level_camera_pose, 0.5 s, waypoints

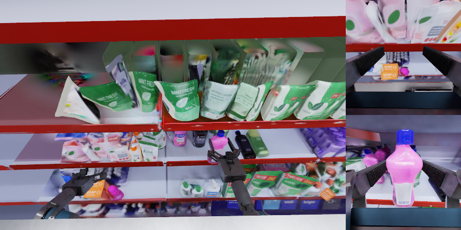R 211 643 474, -5 20 98, 100 -1 6, 80. L -391 781 402, -1 65 76, 100 0 1, 92. Base. Camera 848, -1 71 71, 100 1 0
R553661368495520598600499506080 L402695350499565576600500501092 B500500500

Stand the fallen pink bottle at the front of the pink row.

R551660369495520598600499505077 B500500502
